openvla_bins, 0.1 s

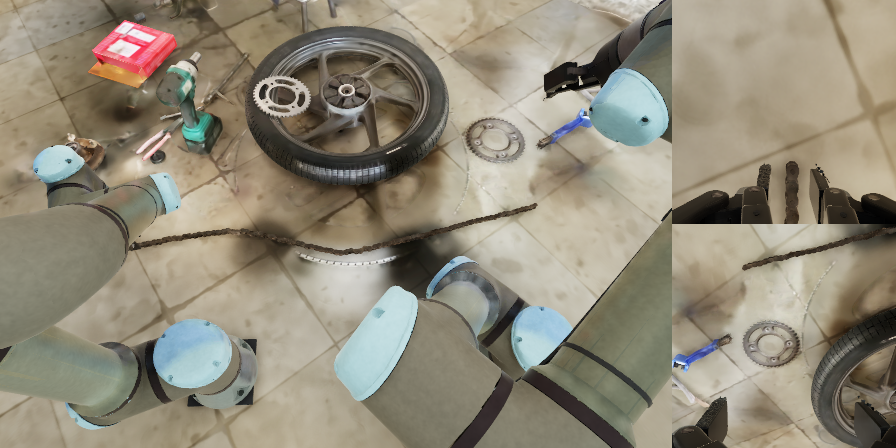R 409 -227 699, 4 -1 100, -100 3 4, 88. L -498 40 1010, 2 48 88, -18 -86 47, 30. Camera 936, -2 -48 -88

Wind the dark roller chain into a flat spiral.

128 128 128 128 128 128 255 129 128 130 128 128 128 86
